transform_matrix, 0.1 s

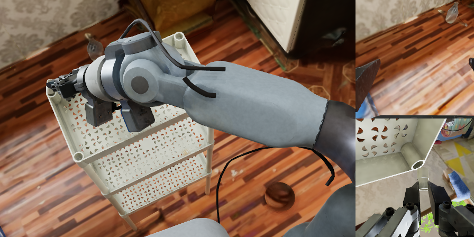R 472 128 854, 50 60 -62, -41 80 44, 12. L 658 450 382, 74 -32 -59, -37 -93 3, 101. Camera -2 -5 1658, 37 -8 -92, -32 -95 -5
right matrix: -0.764 -0.411 0.497 0.472 -0.035 0.796 0.604 0.128 -0.644 0.444 -0.623 0.854; gripper: 0.012
left matrix: 0.555 -0.372 0.744 0.658 -0.199 -0.928 -0.315 0.450 0.808 0.027 -0.589 0.382; gripper: 0.101

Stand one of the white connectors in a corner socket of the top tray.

right matrix: -0.761 -0.415 0.499 0.472 -0.036 0.795 0.606 0.130 -0.648 0.443 -0.620 0.855; gripper: 0.000
